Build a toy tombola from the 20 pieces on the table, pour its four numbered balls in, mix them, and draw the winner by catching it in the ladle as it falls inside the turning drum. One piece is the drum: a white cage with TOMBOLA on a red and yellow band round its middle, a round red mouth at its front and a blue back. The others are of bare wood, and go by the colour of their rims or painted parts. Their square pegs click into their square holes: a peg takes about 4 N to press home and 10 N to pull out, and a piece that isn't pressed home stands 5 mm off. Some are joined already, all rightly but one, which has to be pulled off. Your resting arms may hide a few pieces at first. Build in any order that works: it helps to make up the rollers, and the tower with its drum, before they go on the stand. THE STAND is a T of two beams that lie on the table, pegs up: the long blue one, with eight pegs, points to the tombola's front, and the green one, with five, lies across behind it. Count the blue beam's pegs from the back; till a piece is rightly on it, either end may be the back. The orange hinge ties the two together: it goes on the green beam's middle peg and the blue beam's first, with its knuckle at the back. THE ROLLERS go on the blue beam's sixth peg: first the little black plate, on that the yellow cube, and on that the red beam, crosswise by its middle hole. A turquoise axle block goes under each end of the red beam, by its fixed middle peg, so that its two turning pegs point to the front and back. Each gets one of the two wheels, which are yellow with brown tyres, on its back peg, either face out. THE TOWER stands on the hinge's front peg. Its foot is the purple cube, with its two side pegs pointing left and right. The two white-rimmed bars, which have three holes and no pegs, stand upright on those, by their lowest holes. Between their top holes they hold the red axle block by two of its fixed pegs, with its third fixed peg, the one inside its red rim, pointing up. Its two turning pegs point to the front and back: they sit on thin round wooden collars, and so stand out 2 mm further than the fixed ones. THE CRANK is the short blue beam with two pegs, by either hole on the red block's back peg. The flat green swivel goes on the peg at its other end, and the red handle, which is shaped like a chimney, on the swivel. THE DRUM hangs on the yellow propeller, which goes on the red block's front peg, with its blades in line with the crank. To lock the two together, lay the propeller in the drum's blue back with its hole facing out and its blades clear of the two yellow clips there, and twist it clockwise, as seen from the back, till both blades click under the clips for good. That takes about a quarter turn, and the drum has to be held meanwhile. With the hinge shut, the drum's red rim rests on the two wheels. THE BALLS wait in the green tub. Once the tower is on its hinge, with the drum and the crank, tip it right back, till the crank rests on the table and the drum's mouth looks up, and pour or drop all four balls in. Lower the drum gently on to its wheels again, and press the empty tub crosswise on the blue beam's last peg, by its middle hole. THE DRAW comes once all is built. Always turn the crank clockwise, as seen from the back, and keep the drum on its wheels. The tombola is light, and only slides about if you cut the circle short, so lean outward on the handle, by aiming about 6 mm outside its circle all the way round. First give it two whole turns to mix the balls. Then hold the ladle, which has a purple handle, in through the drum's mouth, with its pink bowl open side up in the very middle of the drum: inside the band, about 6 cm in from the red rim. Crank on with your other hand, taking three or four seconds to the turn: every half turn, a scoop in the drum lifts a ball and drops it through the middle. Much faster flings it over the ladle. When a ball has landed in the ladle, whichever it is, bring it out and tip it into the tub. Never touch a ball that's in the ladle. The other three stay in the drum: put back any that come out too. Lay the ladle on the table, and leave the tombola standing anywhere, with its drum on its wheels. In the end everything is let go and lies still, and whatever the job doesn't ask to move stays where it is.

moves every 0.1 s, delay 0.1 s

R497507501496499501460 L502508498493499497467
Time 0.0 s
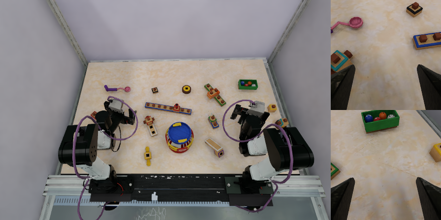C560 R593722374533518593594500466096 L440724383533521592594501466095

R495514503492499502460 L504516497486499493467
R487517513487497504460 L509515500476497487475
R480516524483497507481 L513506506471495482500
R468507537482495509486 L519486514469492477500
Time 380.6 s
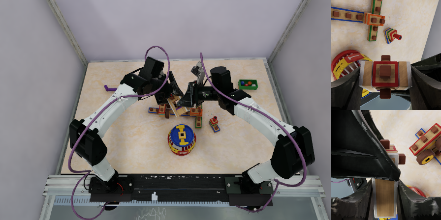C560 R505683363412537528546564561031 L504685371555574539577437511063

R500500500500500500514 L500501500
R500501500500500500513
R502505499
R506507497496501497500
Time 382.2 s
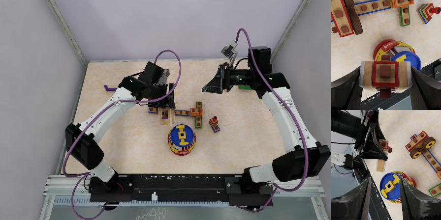C560 R530658364410533530544560566044 L493691362544583534588466467063

R507517493491501497500 L454513481514540533490
R506517493491501497500 L456510483512542534490
R506517493491501497500 L458509484511544534490
R506517493491501497500 L463507486510545534490
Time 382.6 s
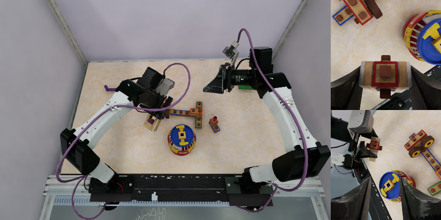C560 R531659364410533530544561566044 L483693356533589531574496433063

R506517493491501497500 L466506488509547534490
R505516493492501497500 L472504490507548535490
R503515494493500498500 L476503492506549535490
R502512495494500498500 L483501495505549535490
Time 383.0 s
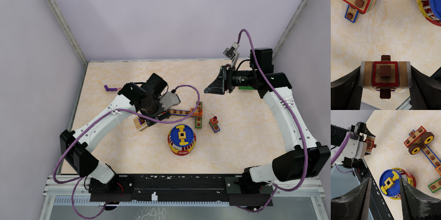C560 R532660364411535529545562564044 L477694351521594527535518408063

R501507498496500499500 L490500499505549535490
R500503500 L499500502504549535490
R500501502 L507498504504548534490
R500501503 L515497505504547533490
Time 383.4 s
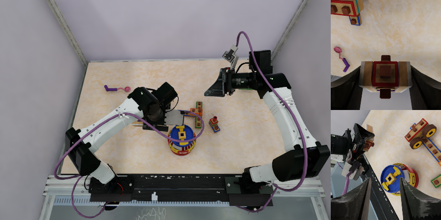C560 R532663362411537527546564561044 L477695348507597524483525405063

R500501503 L519496504504546533490
R500501503 L523497503504545533490
R499501502 L525497501504545533490
R499501502 L527498498504544533490
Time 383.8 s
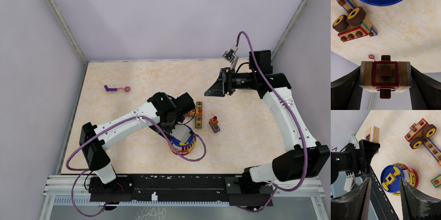C560 R532663362411537527546565561044 L487695347496596527437519425063

R499501502 L528499497505544532490
R500501502 L530500494506543532490
R500500502 L531502493506542532490
L533506491507539529490
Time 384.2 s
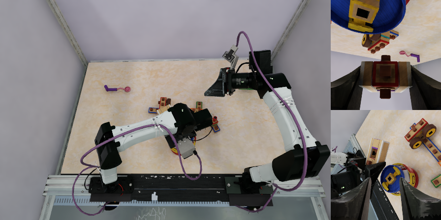C560 R532663362411537527546565561044 L499697342487593534409502459063

L533510490507536527490
L521515495506523519490
L511517501506512512490
L500512507505504508490
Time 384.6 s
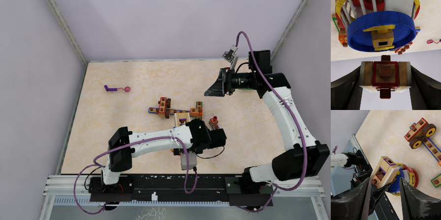C560 R532663362411537527546565561044 L511702335484590541401486492063

L492510509505501509490
L491506508505501509490
L491504509505501509490
L492503509505501509490
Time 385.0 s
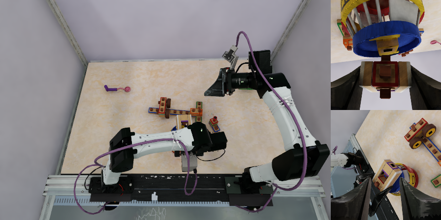C560 R532663362411537527546565561044 L511704335484590541401486492063

L492502509504501508490
L492502509504501508490
L492502508504501508490
L492502508504501508490
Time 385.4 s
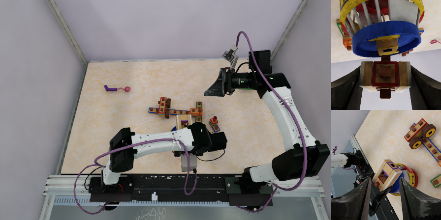C560 R532663363411537527546565561044 L511704336483589542401485492063

L492503506503500507490
L493501504502500506490
L494500502501499504490
L496499501
